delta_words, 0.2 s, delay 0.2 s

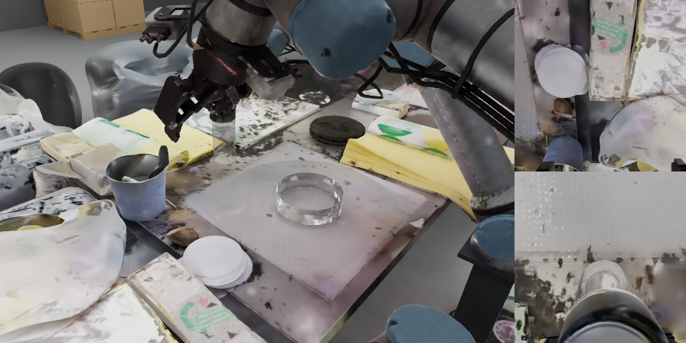R -101 483 1133, -13 98 12, -67 0 -74, 76. L -86 244 528, -37 87 32, -67 -2 -74, 88. Camera 669, 0 52 86, 100 -1 0

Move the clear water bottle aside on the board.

R right 4 down 34 away 45 tipaway 0 close 39
